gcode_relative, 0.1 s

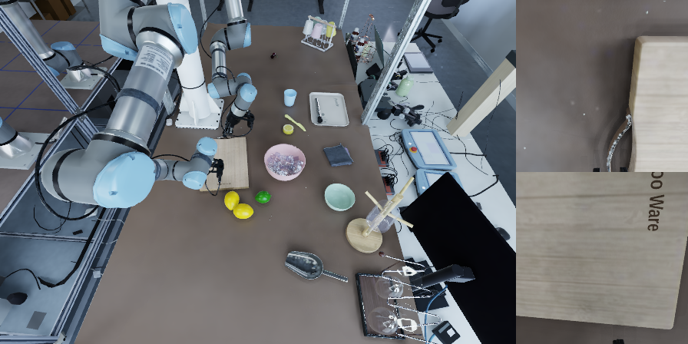R 78 -516 37, -37 8 -93, 11 -99 -13, 0. L 175 -199 37, -46 -6 -88, 14 -99 0, 20. Camera 421 -1127 1002, -4 57 -82, 100 7 0

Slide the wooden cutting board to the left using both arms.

T1 G91 G1 X0.0 Y0.0 Z-0.5
T2 G91 G1 X0.1 Y0.2 Z-0.6 A0.0 B0.0 C0.0 S19.5
